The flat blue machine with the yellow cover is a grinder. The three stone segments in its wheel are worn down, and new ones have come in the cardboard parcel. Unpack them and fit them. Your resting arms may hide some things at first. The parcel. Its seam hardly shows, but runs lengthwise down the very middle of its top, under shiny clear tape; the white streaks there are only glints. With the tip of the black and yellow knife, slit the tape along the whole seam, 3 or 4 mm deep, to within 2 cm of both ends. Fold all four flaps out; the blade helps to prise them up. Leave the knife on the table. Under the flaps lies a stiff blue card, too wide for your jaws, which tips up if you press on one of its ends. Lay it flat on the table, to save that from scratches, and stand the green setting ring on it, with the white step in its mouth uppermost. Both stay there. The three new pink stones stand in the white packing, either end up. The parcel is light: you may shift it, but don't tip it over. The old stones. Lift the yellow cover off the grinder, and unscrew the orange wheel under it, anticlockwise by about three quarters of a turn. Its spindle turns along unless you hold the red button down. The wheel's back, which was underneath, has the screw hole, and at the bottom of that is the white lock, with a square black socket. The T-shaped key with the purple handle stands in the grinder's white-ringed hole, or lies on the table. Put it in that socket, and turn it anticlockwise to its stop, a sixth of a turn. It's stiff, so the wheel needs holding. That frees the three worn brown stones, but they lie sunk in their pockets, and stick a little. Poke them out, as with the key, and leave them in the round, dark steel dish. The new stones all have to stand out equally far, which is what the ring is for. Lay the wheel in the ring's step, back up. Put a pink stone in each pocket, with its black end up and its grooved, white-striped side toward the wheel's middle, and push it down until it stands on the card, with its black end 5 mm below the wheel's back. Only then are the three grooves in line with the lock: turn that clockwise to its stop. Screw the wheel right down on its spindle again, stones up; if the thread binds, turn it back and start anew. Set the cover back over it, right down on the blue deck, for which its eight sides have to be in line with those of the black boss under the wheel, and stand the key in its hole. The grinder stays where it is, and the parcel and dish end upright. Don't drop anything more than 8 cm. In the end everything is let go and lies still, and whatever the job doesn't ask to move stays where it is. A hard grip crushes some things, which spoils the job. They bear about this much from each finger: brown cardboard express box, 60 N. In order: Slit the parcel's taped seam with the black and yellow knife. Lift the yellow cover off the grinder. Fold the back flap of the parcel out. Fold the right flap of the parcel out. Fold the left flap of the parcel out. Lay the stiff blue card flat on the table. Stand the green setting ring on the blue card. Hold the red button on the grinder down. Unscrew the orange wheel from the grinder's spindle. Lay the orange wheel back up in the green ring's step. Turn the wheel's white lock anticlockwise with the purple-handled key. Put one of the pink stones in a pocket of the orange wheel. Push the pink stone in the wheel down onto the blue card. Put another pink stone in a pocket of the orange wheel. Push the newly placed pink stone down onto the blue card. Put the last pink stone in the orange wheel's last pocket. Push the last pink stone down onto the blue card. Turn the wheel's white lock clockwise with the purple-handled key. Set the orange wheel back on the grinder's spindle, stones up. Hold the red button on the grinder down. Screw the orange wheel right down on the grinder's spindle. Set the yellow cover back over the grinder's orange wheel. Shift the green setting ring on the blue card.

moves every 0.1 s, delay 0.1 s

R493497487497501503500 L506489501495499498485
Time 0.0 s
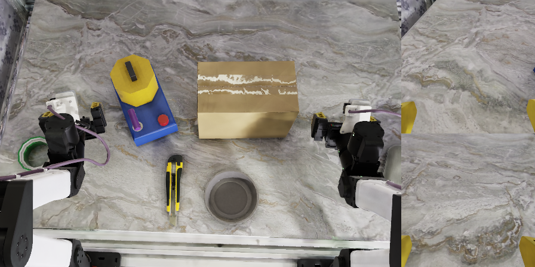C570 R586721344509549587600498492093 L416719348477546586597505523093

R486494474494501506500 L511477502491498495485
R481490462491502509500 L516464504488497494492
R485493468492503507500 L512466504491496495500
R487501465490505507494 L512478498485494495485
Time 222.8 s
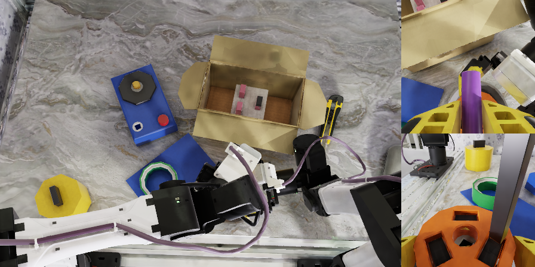C570 R516716294403518487487501599078 L517691299536573558584501446015

L497501499498502497490
L497499499498502497490
L497498499498502497490
L497498499498502497490
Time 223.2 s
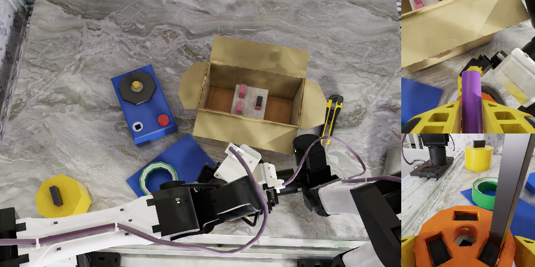C570 R516716294403518487487501599078 L517692299536573558584501446015

L497498499498502497490
L497497499498502497490
L499495499499501498490
L501497499
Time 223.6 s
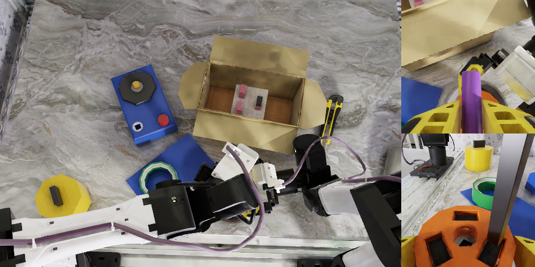C570 R516716294403518487487501599078 L516692299538573556584499445015

hold
hold
hold
hold
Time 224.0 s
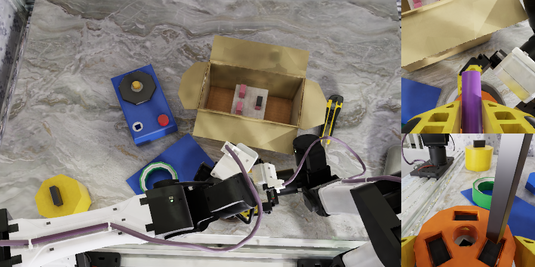C570 R516716294403518487487501599078 L517691299539573556583498445015

L500503500
L500505501
L500507501
L499509501
L500509501500500500490
L502507501500500499490
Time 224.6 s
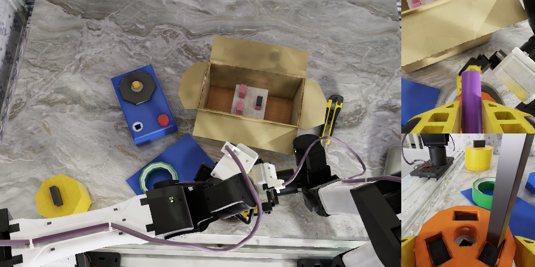C570 R516716294403518487487501599078 L517692299539573556583498445015

L503510502
L503513502500500498490
L502517502
L501518502
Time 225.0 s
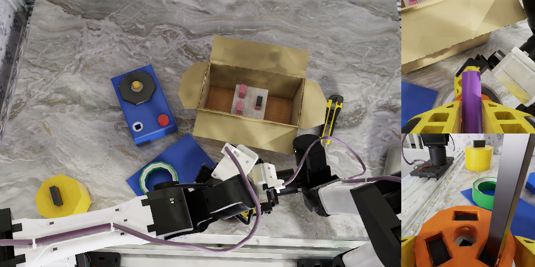C570 R516716294403518487487501599078 L517694299541572556583496444015

L501514502
L500514502500500501490
L498515502500499502490
L497516502500499503490
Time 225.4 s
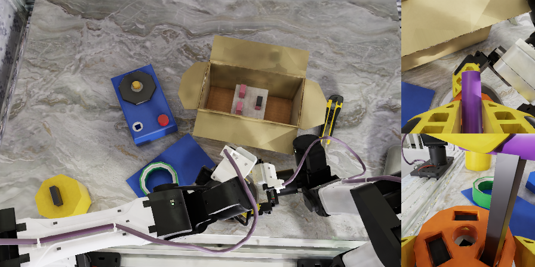C570 R516716294403518487487502599078 L518696299542572556583495444015

L496517502500499504490
L496517502500499504490
L496516502499499505490
L496515502499499505490
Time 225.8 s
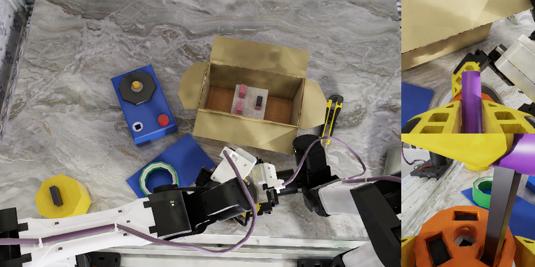C570 R516716294403518487487502599078 L518698299543571556582495444015

L496515502499499505490
L496515502499499505490
L496515502499499505490
L496515502499499505490
L496514501499499504490
L496510501500499503490
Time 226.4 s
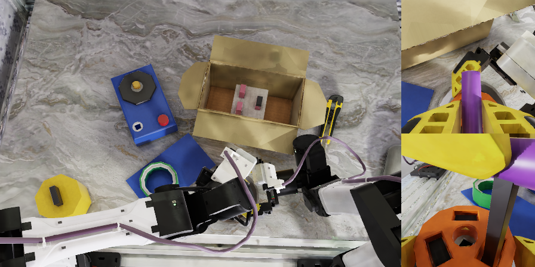C570 R516716294403519487487502599078 L518699299542572555582495444015

L495507501500499503490
L496504502
L499497501
L499496501
